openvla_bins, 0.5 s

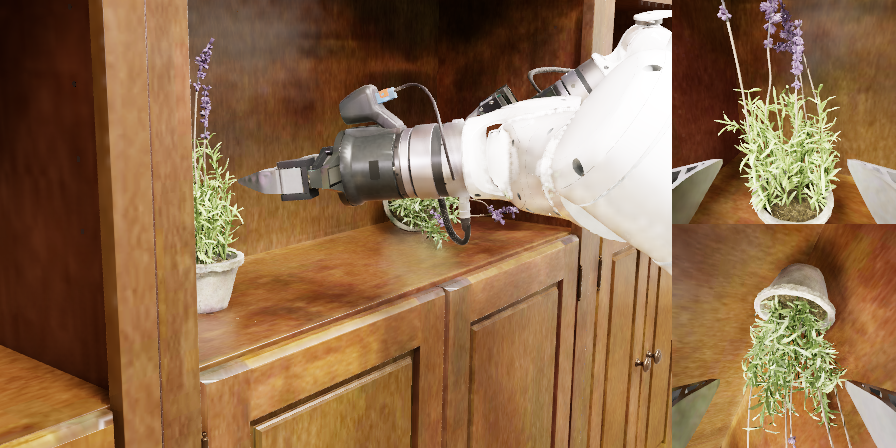R 223 -102 1322, -80 51 32, 58 80 17, 87. L -73 -50 911, -94 6 35, 33 -19 92, 85. Camera 284, 0 -98 -19

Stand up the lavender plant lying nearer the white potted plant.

118 133 142 114 139 130 255 128 128 128 128 128 128 255
